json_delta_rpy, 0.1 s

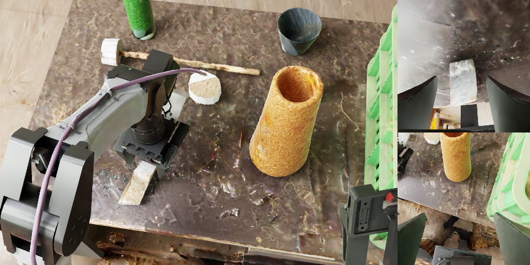R 154 -203 368, 85 15 -50, 18 -98 0, 87. L 331 119 26, 1 0 -100, -40 -92 0, 62. Camera -3 -17 868, 44 4 -90, 2 -100 -3

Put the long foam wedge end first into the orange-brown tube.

{"left": {"grip": 0.73}}
